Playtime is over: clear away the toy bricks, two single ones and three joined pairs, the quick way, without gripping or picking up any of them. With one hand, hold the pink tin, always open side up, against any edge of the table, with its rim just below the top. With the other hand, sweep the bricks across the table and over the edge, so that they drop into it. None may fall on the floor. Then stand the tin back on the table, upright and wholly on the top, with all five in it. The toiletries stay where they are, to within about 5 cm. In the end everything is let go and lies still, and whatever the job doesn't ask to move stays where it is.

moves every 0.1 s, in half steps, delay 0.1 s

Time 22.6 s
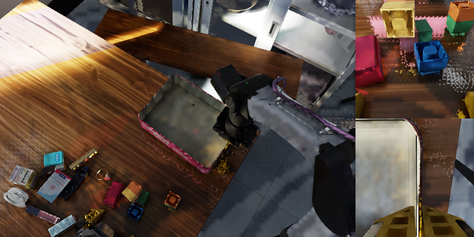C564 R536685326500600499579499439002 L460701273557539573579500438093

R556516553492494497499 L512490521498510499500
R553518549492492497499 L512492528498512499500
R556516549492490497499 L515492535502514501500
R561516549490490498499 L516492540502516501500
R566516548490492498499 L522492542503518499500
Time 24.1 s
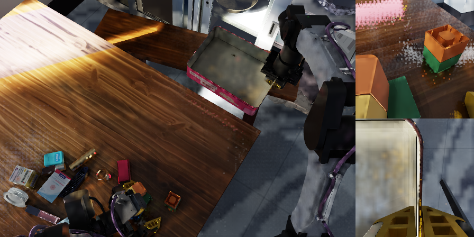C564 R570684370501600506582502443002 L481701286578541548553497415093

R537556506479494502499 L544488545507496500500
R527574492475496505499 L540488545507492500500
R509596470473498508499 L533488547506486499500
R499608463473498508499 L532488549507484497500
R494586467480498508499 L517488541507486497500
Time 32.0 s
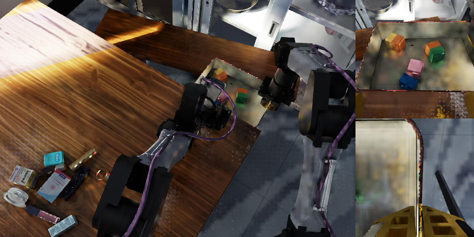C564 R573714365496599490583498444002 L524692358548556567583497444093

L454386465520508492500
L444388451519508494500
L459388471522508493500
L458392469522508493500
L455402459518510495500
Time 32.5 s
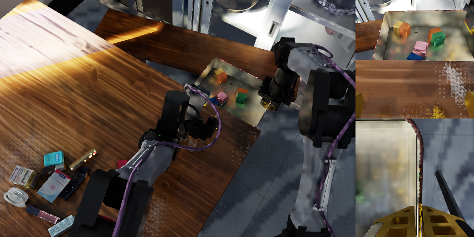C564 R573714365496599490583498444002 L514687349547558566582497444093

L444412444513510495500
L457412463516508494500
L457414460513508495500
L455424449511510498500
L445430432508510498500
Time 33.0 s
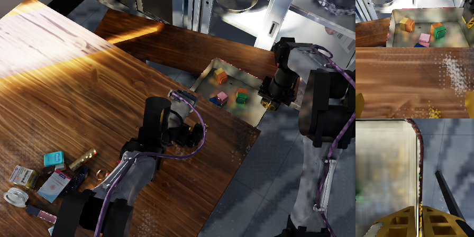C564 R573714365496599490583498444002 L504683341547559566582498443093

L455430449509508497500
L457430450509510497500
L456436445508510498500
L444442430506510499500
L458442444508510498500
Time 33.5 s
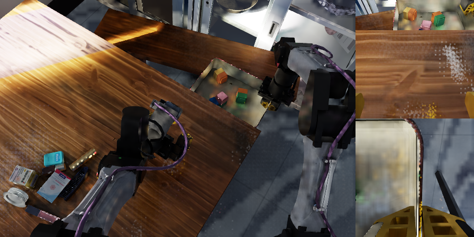C564 R573714365496599490583498444002 L493679331547562564582498442093

L461442444508510498500
L460446438506512499500
L448450425503512499500
L461450441506510499500
L463454438506512499500
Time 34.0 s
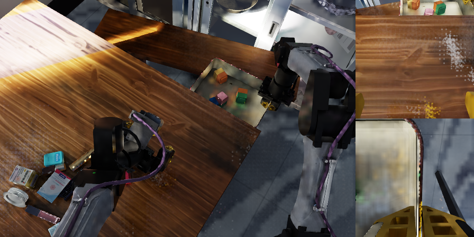C564 R573714365496599490583498444002 L482675322545564562582498442093

L463460430504512498500
L450460421503512499500
L466458437506510499500
L470460435506512499500
L467466428503514499500
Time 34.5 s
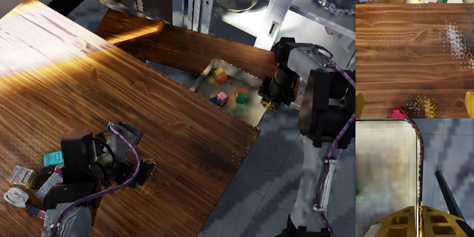C564 R573714365496599490583498444002 L472672312544566560582498442093

L456466420501512498500
L469466432503512499500
L483468437504514498500
L490468444505514496500
L488466450505512496500
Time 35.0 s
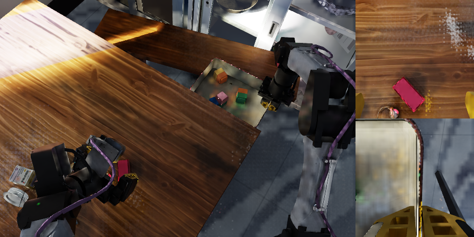C564 R573714365496599490583498444002 L462671303543570557581497441093

L491462457508512496500
L496460463509512497500
L499456470512510496500
L502452477514510497500
L501450481516508499500
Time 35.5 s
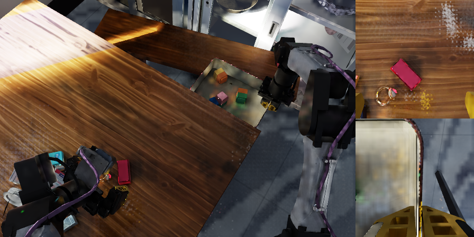C564 R573714365496599490583498444002 L458673296544573553580495440093

L500450483516508499500
L497450483515506496500
L502450487515506496500
L507450490515506496500
L512452494517508497500
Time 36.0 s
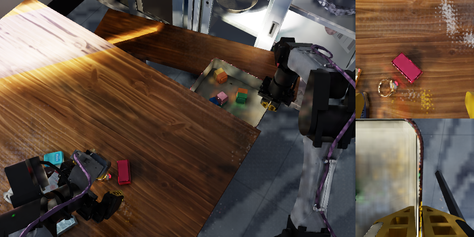C564 R573714365496599490583498444002 L456672294544573552579495439093

L511452495517506497500
L509452497518506495500
L509452497518504495500
L508458498515504496500
L508472498509504497500
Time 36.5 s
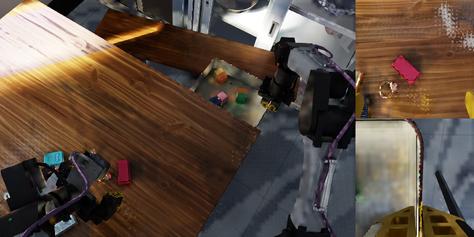C564 R573714365496599490583498444002 L456669293546571554578497438093

L504488501
hold
hold
hold
hold
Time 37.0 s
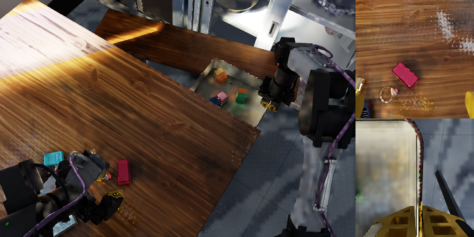C564 R573714365496599490583498444002 L457666293548568556577498436093

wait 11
L502510504506486499495
L506518509512472496495
L508526513518460495492
L508522523522454496495
L505512535528450498492
L499508540531446497495
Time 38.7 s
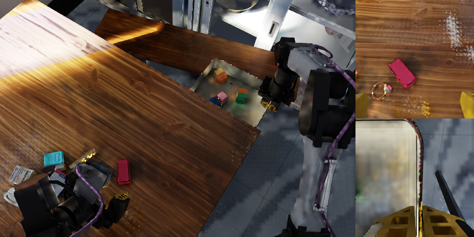C564 R573714365496599490583498444002 L460672292540565564586497449083

L493502541534444497492
L489496544536442498495
L486492541537440496492
L484488540539440496495
L481486538542438495492
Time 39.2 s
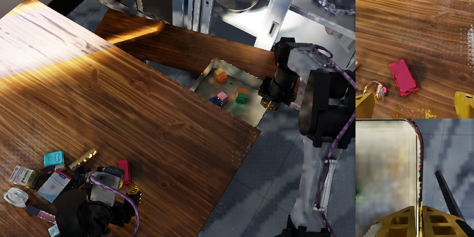C564 R573714365496599490583498444002 L463680294522559578596500474071

L479484537544436496495
L478492536538448495500
L476494532532458496500
L475488529532470496500
L484484523529480496500
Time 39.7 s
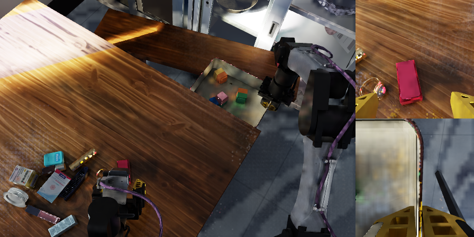C564 R573714365496599490583498444002 L463687298502552585600501497066

L492482519527488497500
L494482515524490497500
L496488512521492498500
L497494508518492498500
L498498506517494500500
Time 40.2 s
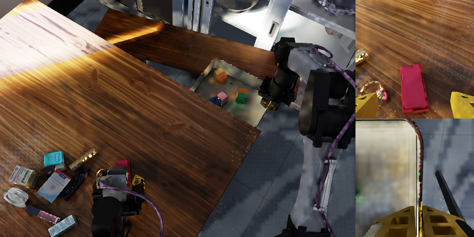C564 R573714365496599490583498444002 L461690300498549587600501501066

L498496506517494500500
L498494506518494498500
L498494506518494498500
L498492506518494498500
L498492506517494500500
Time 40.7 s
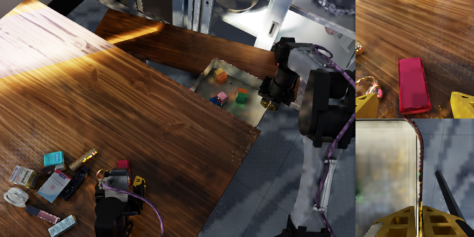C564 R573714365496599490583498444002 L461695301498549587600501502066

L497492505518494498500
L498494503517494500500
L497494501517494500500
L497490501518494498500
L497490501518494498500
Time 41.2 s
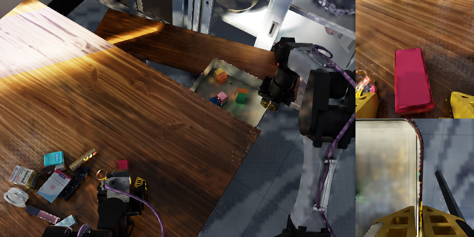C564 R573714365496599490583498444002 L461700302498549587600501502066

L497490501517494500500
L505492506514494500500
L512492511509496501500
L526496523504498501500
L534498531502500501500
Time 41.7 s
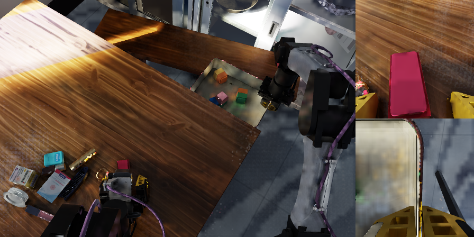C564 R573714365496599490583498444002 L463701304499544590600500501066

L543500540502504501500
L549504541500506500500
L555508543500512500500
L560510544499516502500
L562512543497522501500
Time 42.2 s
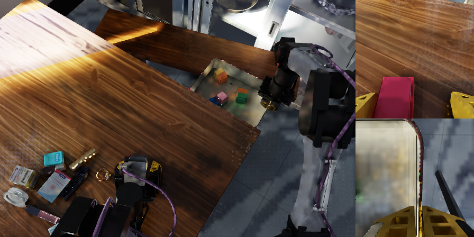C564 R573714365496599490583498444002 L473699315506541591600500494066

L568512542499528502500
L572514540499534502500
L574516537496538502500
L574514534496540502500
L575512535497540501500
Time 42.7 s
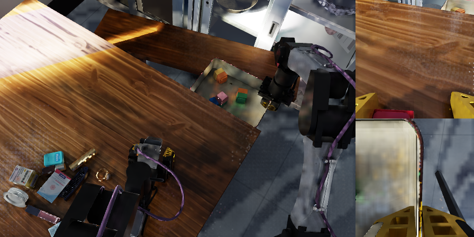C564 R573714365496599490583498444002 L483700326520541589598499478066

L573516536499538502500
L570518536498538503500
L565516536498534503500
L559512531499532502500
L551512525499526502500
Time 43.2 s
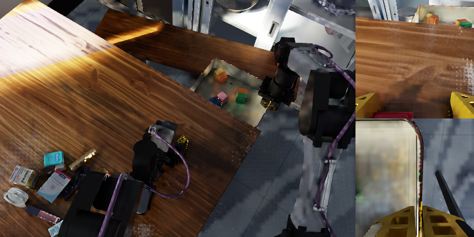C564 R573714365496599490583498444002 L495699337539540583591499458066

L536518508496520502500
L531518504496516502500
L528518505499514502500
L529516508499512502500
L526514508500512500500
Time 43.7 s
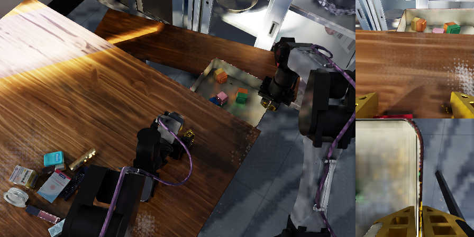C564 R573714365496599490583498444002 L500699342547540579586499449066

L523514506500510500500
L524512507502510501500
L524514504501510503500
L521512505501510503500
L519512501502508501500
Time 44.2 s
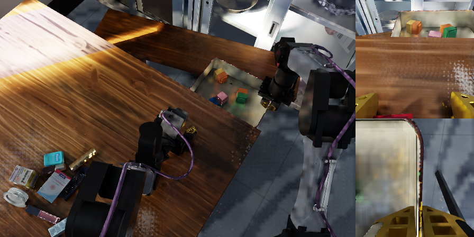C564 R573714365496599490583498444002 L503699345551540576584499445066

L515514496
L512516494
L512516494
L512514494
L511514495
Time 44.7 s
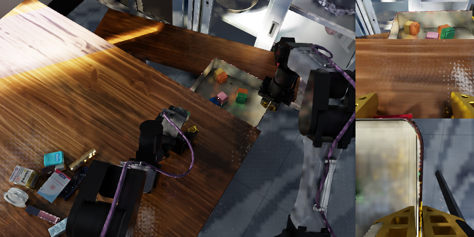C564 R573714365496599490583498444002 L503699345552540575583499444066

L511508495
L509500497
L508498498
L508498498
L506498499
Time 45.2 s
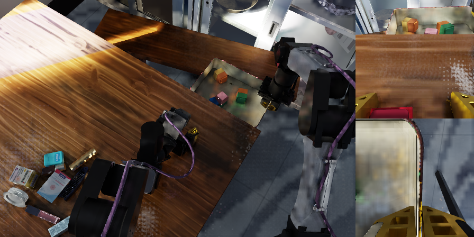C564 R573714365496599490583498444002 L504701345553540575582499443066

L503498499
L500498500
hold
L497498501
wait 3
L509504518497498501500
L523510538494498501500
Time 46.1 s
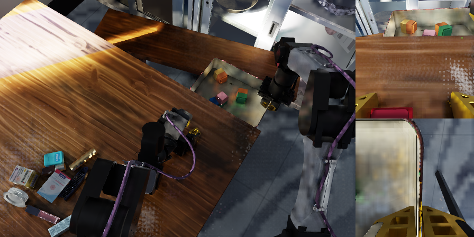C564 R573714365496599490583498444002 L505700345553540575582499442065

L538514561493498503500
L547522569489496502500
L536530557485494504500
L530534555482492505500
L529536559482492505500
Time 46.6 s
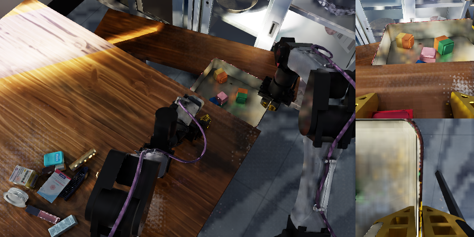C564 R573714365496599490583497444002 L514700356556537574580501440065

L527530563482492505500
L531528563484492506500
L533530564482492505500
L531534561482492505500
L531534561482492505500
